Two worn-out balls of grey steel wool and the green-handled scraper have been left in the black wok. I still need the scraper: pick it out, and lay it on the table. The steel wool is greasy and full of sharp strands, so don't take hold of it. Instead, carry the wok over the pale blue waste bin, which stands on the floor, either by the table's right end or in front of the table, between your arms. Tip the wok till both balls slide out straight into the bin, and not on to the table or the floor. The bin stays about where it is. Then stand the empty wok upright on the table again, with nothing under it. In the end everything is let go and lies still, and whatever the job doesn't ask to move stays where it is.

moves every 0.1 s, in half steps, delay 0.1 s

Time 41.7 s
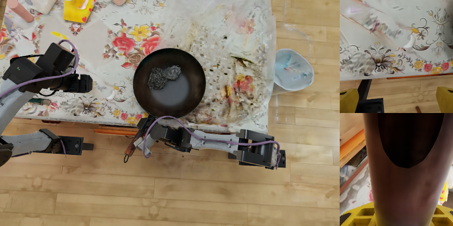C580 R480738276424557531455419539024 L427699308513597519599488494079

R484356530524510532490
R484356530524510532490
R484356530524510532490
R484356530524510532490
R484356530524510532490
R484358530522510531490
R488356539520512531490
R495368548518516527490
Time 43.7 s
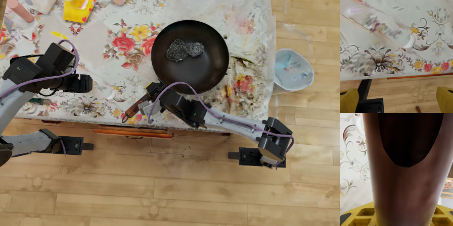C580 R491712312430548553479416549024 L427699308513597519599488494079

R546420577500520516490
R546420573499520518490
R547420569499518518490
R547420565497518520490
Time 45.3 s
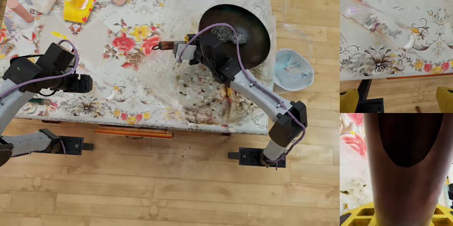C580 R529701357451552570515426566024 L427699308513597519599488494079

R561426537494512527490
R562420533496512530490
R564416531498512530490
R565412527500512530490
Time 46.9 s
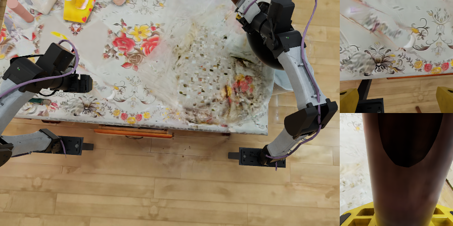C580 R581685381464552577559448562024 L427699308513597519599488494079

R560418492498508540490
R560426490498508542490
R560436490494510544490
R556446490492510543490
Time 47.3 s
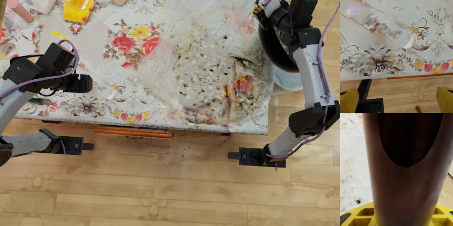C580 R596681383467551579568455558024 L427699308513597519599488494079

R528450488494504540490
R518460486495502538490
R514468488493500537490
R510470487492500539490
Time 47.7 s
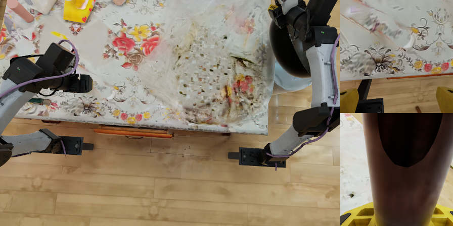C580 R607680383470552580575461553024 L427699308513597519599488494079

R502470488492500539490
R497478490493500535490
R493484489494500531490
R491488489494500531490
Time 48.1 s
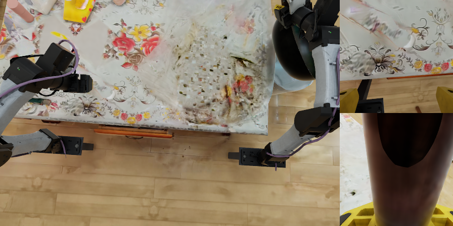C580 R611679382470553579578466552024 L427699308513597519599488494079

R490490488494500529490
R488492486492500529490
R488496484492498529490
R488498484492500529490
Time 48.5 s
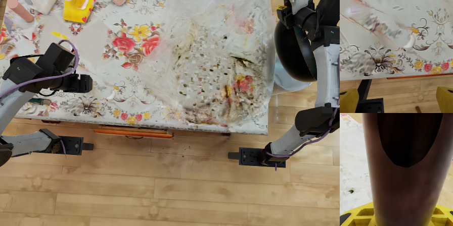C580 R613679382471554579579466551024 L427699308513597519599488494079

R486496484492498529490
R482494485494498529490
R478494487494496529490
R474494486494496529490
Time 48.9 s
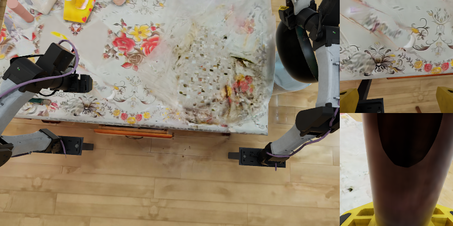C580 R615679381472554579580467551024 L427699308513597519599488494079

R472494486494496529490
R474494486494496529490
R474494486494496529490
R474494486494496529490
R474494486494496529490
R474494486494496529490
R474494486494498527490
R477492489495498523490
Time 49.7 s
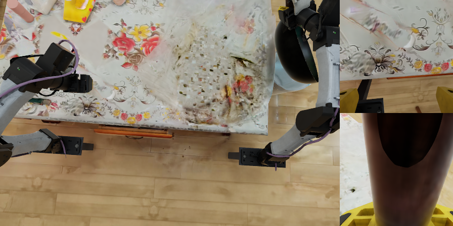C580 R614680381469554578580471552024 L427699308513597519599488494079

R483488492497500520490
R485486494500500516490
R487486494498500514490
R487486494498500514490
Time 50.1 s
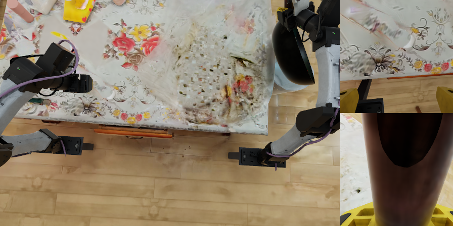C580 R613680380468554578581473552024 L427699308513597519599488494079

R486486496500500514490
R486486496500500514490
R486486496498500514490
R488486496498500514490
R486486496500500514490
R486486496500500514490
R486486496500500514490
R486486496498500514490
R500454512511500520490
R516422527525500526490
R529390538536498529490
R540364548548496529490
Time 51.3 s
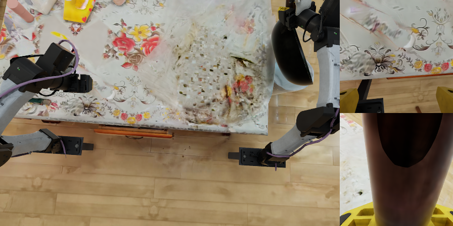C580 R615677381465550579583478551024 L427699308513597519599488494079

R555362552550496533490
R563378557547492541490
R569422554532492545490
R572460549519494549490
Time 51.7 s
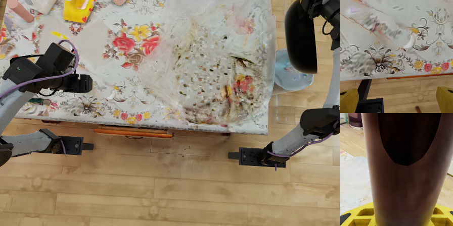C580 R628657385464526589588477542024 L427699308513597519599488494079

R555488540508492544490
R554494534506492545490
R556484532508494546490
R549470527512494542490
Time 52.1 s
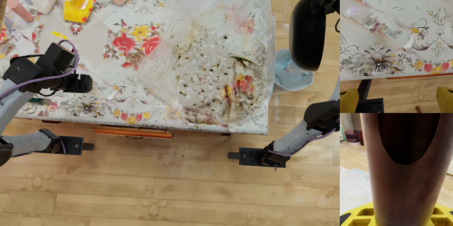C580 R642660389465522591592493537024 L427699308513597519599488494079

R553462526514496540490
R561460525516498541490
R557464524515498538490
R565476523513502538490
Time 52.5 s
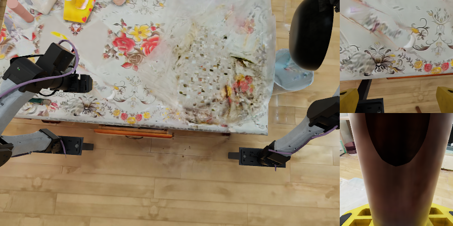C580 R653658390468515594595504532023 L427699308513597519599488494079

R569488524508504544490
R555494524506500541490
R559502525506502545490
R565504523508504546490
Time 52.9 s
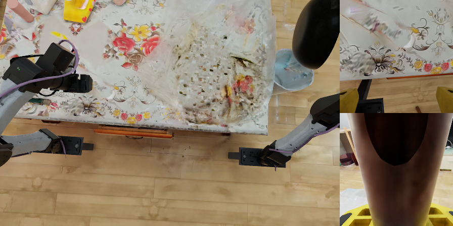C580 R665659392475511596596514524023 L427699308513597519599488494079

R558500520508504544490
R566504517508506546490
R572506516507508548490
R565504515508508546490
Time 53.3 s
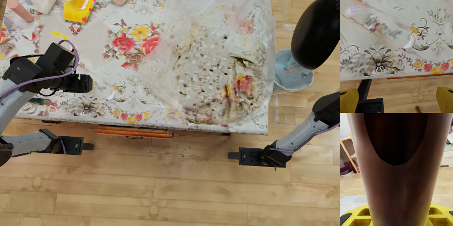C580 R676663393481509598595525517023 L427699308513597519599488494079

R569512514507510549490
R573520512505510551490
R563520513505508551490
R567532511502508555490
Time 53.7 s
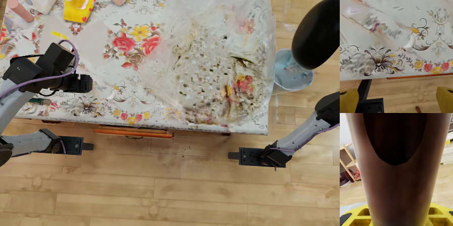C580 R687666392488507599593535509023 L427699308513597519599488494079

R571540510502510557490
R561534509502508555490
R564538507504510557490
R566540505503512561490
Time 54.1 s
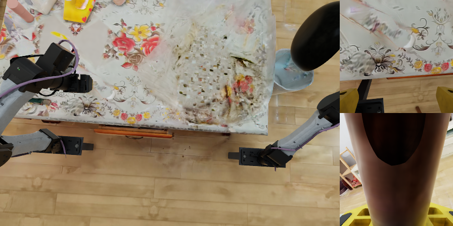C580 R698674392496509600589545500023 L427699308513597519599488494079

R558534504506510559490
R560542502505510563490
R563550499505510567490
R557550500505508565490
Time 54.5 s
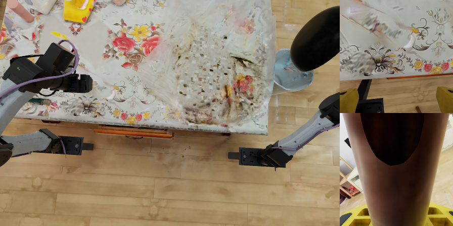C580 R707679390503509599584554492023 L427699308513597519599488494079

R559556496506510570490
R563560495506512572490
R553554495508510570490
R534542503509504564490
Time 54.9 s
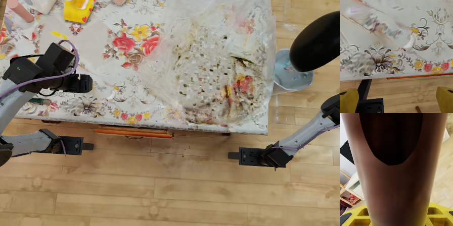C580 R717686387511511599576563485023 L427699308513597519599488494079

R515528508510500556490
R500520514509496552490
R494514515509496550490
R492514517509494550490
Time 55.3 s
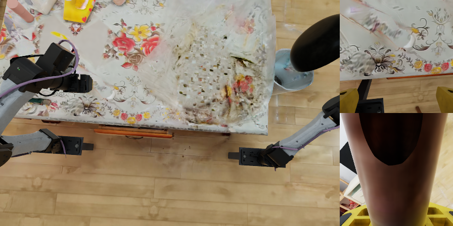C580 R721688385514512598573565482023 L427699308513597519599488494079

R490514517509494550490
R458490522509486538490
R427464528507476525490
R397442532506468515490
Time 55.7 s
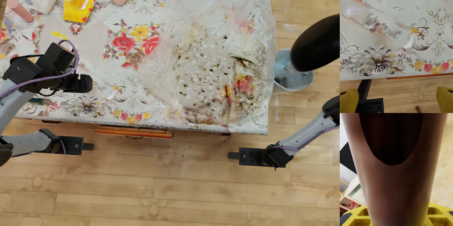C580 R720688386513512598574565482023 L427699308513597519599488494079

R372420532507462505490
R355398526508458499490
R381394511511466508490
R380376503514466504490
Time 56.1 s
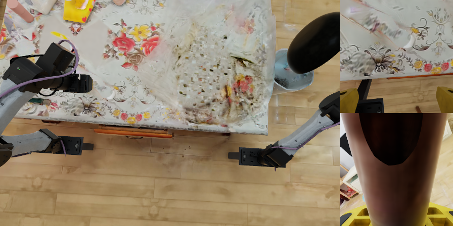C580 R706687392501514599584554491023 L427699308513597519599488494079

R387376496514468504490
R384386494512468500490
R394402493508470501490
R388414494506470503490
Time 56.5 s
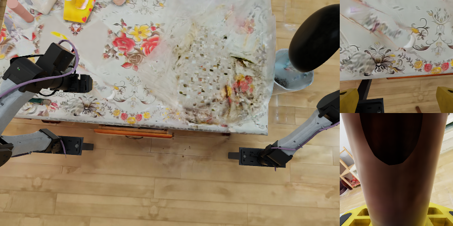C580 R694675393493510599591542503023 L427699308513597519599488494079

R382424493504468503490
R386430492504468503490
R383430487504468501490
R381432483504468499490
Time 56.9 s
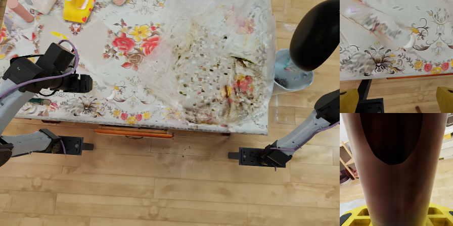C580 R681669394483510598594532513023 L427699308513597519599488494079

R389438482502472498490
R388444480501472496490
R384450480501474494490
R390460480499474494490
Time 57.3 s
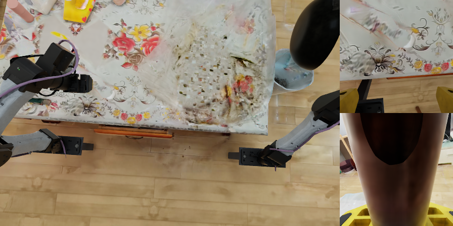C580 R668663394475512596595520522023 L427699308513597519599488494079

R388466480499476492490
R388470480498476488490
R396472479500478488490
R398476478498480486490
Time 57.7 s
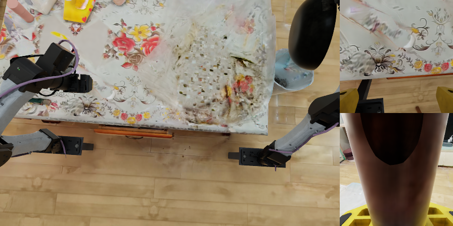C580 R652662392467517593594508532023 L427699308513597519599488494079

R398480476498482484490
R405484474498484484490
R403486472501484480490
R403486472501484476490
